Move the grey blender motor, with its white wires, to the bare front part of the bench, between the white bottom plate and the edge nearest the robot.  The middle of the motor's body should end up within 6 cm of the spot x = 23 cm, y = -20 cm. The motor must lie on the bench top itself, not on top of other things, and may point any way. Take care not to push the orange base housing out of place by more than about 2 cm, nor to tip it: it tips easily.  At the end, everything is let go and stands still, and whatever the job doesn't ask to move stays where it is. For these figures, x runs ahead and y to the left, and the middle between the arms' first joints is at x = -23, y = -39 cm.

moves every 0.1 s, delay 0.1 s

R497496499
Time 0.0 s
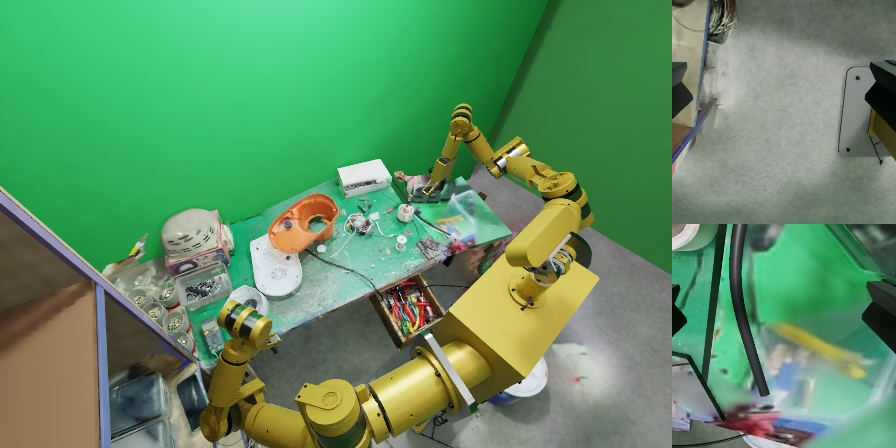C552 R605767498498600502575500567092e657716492 L443768323501600499575500566092e433721279

R497490500501500500500
R485482497503499502500
R475478493505499503500e485479505
R461477487507497506500e479478502
R454478487509496507500
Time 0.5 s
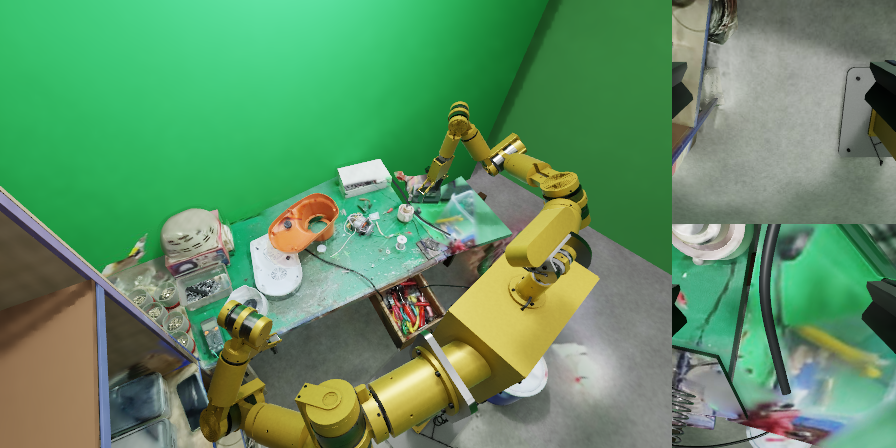C552 R597761493494600506574500567092e651712492 L443768323500600499575500566092e433721279

R447484484509496509500
R446489481510495509500e472493491
R447495480510495509500e476494491
R448497483511495509500
R448502482510495510500
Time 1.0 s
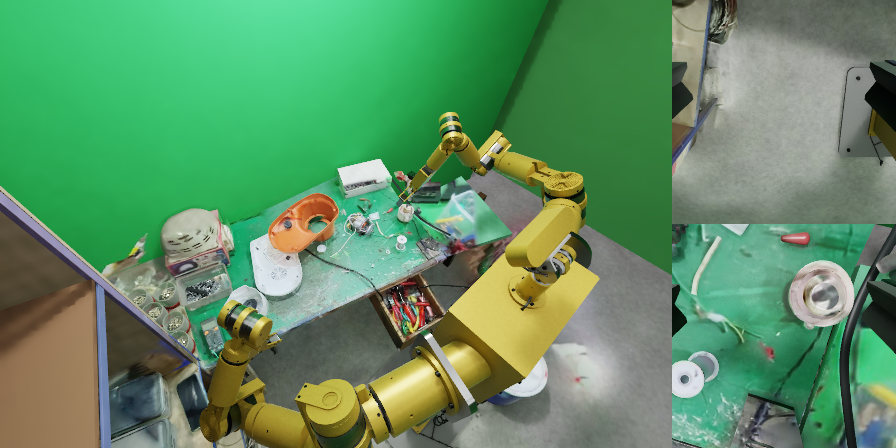C552 R570755484477595521569501573092e636709487 L443768323500600499575500566092e433721279

R448506480509495510500
R451512480509496508500
R451516480508497507500
R458518483506497506500e487510484
R467519486504498504500e492508487
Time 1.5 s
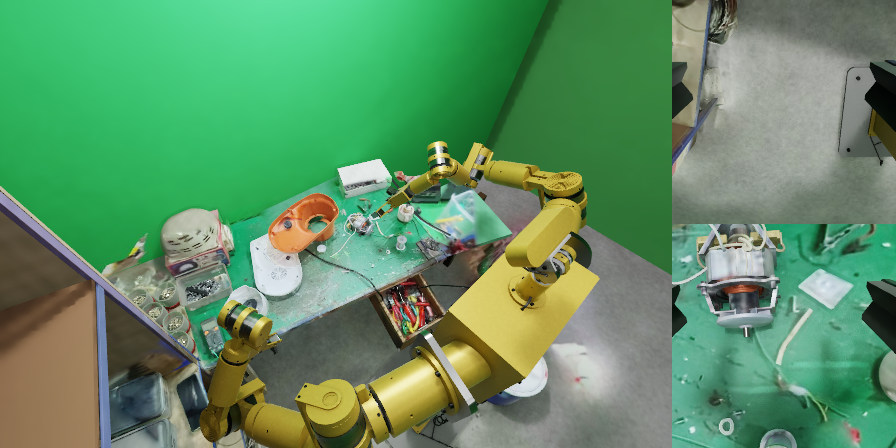C552 R542760473458585533563501577092e626716477 L443768323500600499575500566092e433721279

R481514495503499502500
R489510497
R496505502
R500502504
R502500506
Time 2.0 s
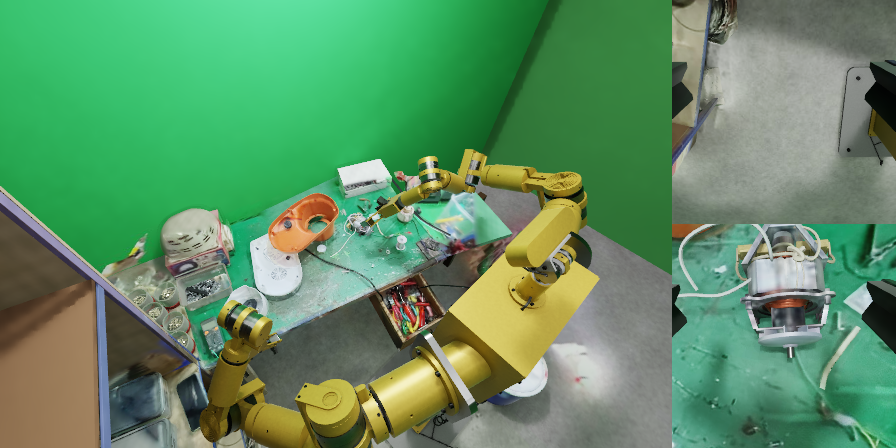C552 R533765468455583534562502578092e623719472 L443768323500600499575500566092e433721279

R502500506
R502500506
R503500506
R502500503
R501500502
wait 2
R501504502501499500500
R501508504
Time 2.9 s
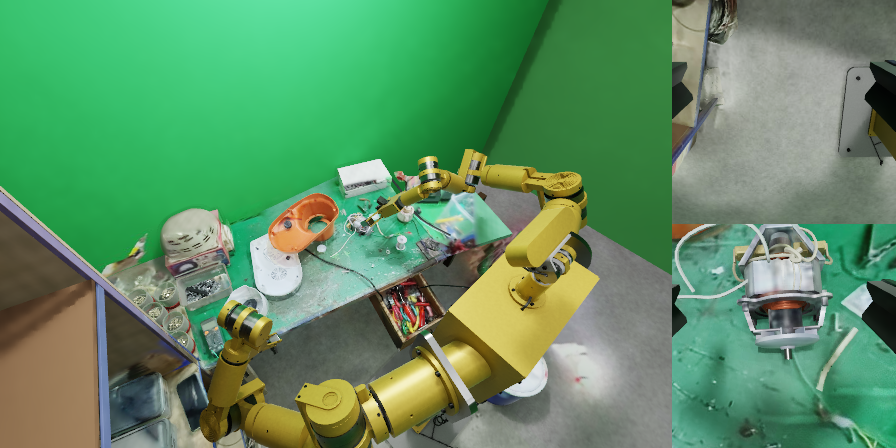C552 R534766469455582534562501578092e624719473 L443768323500600499575500566092e433721279

R502521506501497500500
R502530508501496500500
R502539508
R499542506
R496536505
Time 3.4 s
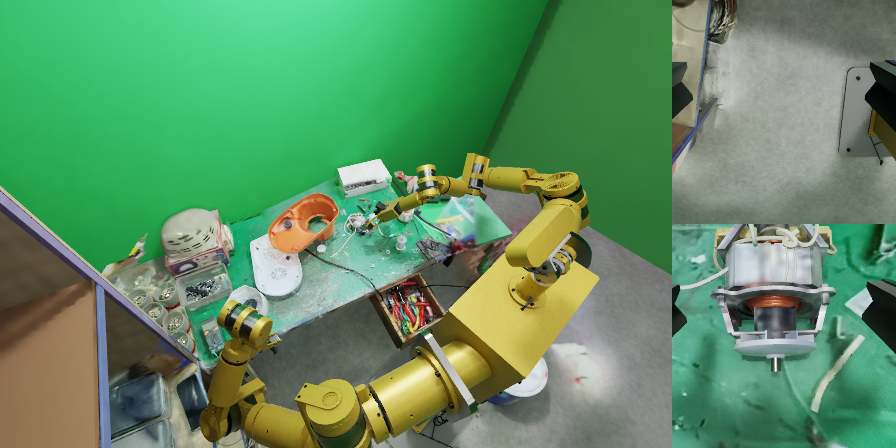C552 R533778472453581534559501581092e631725474 L443768323500600499575500566092e433721279

R493528507
R490516508
R489510508
R490504507
R493501505
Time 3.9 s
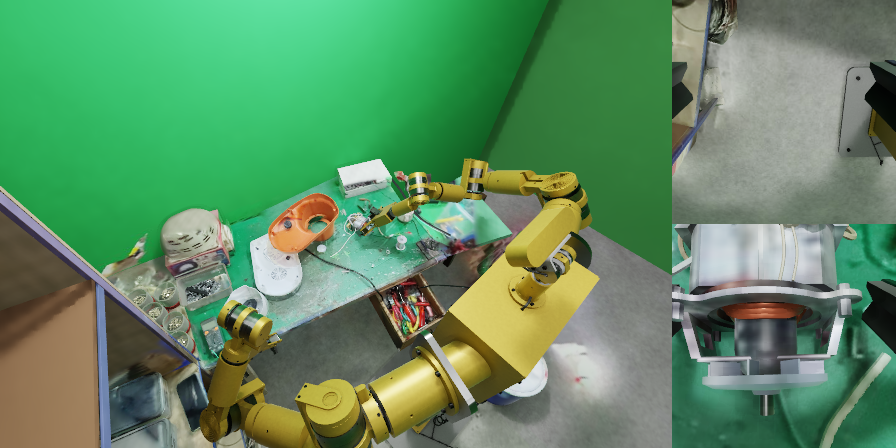C552 R528789477454582534559500581092e632728472 L443768323500600499575500566092e433721279

R496500502500499500460
R498500501500499500460
R500500501500500500460
R500499500500500500460
R500500500500500500460
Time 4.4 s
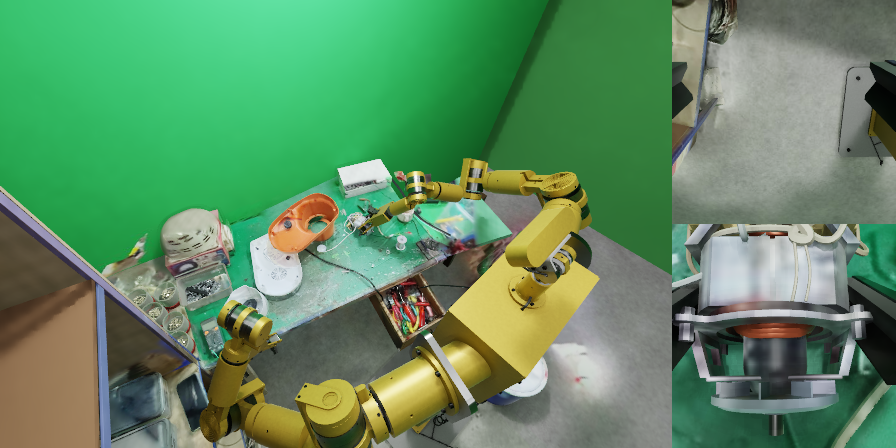C552 R526789477453582533558500582069e631728471 L443768323500600499575500566092e433721279

R500500500500500500460
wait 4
R501495499
R502490497
R506479491
R510469486
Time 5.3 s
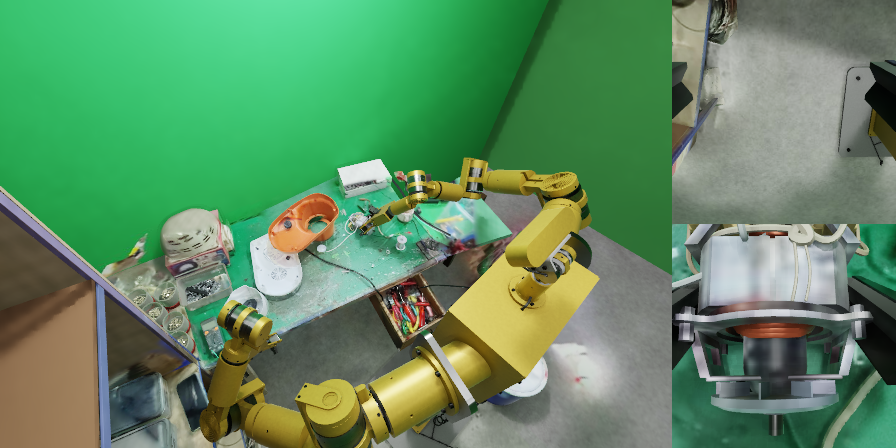C552 R529787476454583533558499582069e631727472 L443768323500600499575500566092e433721279

R511463475500497501490
R511460467500494501490
R503463459500492501490
R495467454500491501490
R483474450500489501490
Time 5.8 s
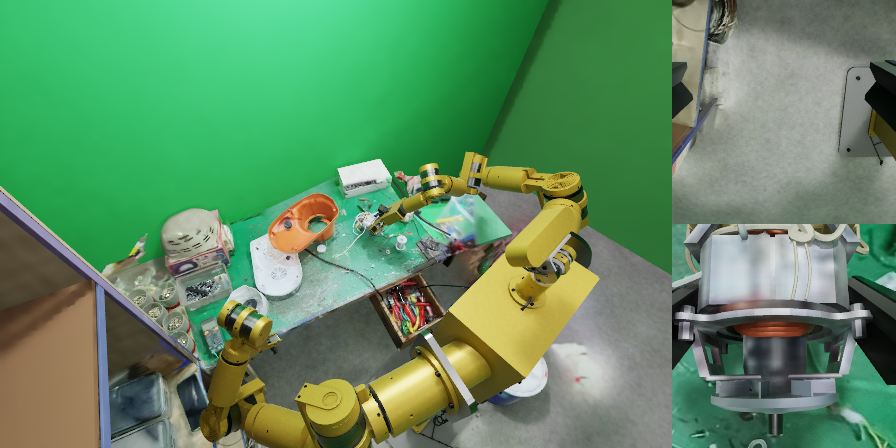C552 R534770461452583529551499586069e625721472 L443768323500600499575500566092e433721279

R474480450500488501490
R469486450500487501490
R466490451499487501490
R464494452499487500490
R463497453499487500490
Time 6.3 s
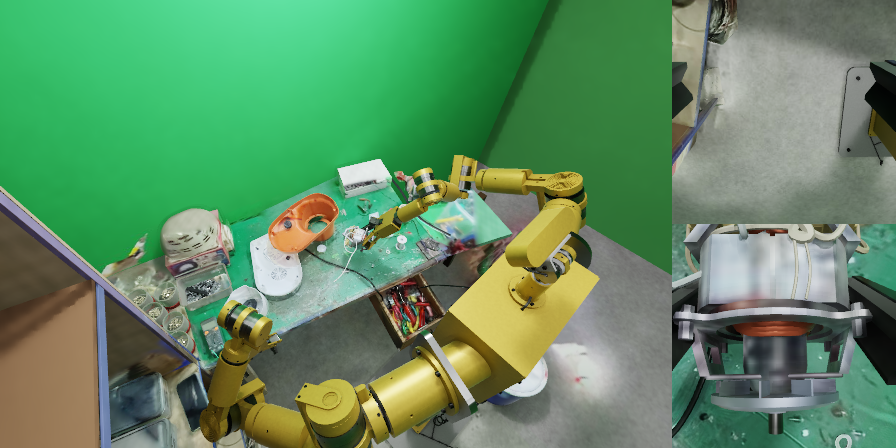C552 R520762436446583517531500595069e613717462 L443768323500600499575500566092e433721279

R463499454500488500490
R463501455500489500490
R461504454499489500490
R462508455499490500490
R463514458499492500490
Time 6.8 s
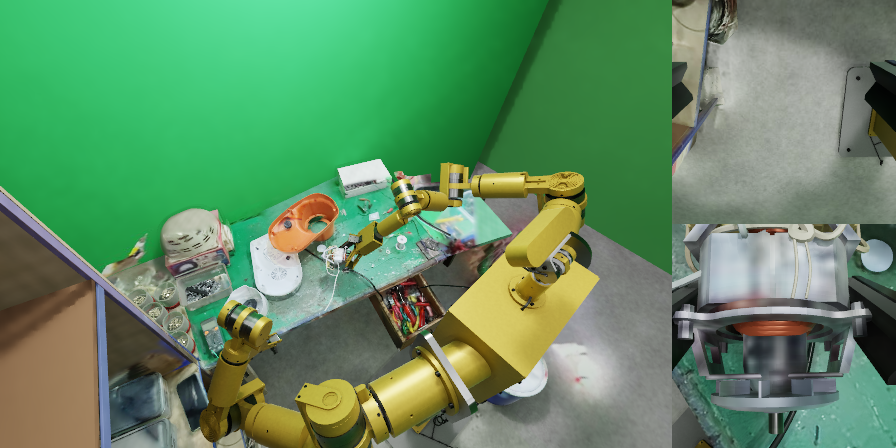C552 R501764414444583505510500599069e602713447 L443768323500600499575500566092e433721279

R464518458499493500490
R467525462500496500490
R471531465
R481532474
R489531481
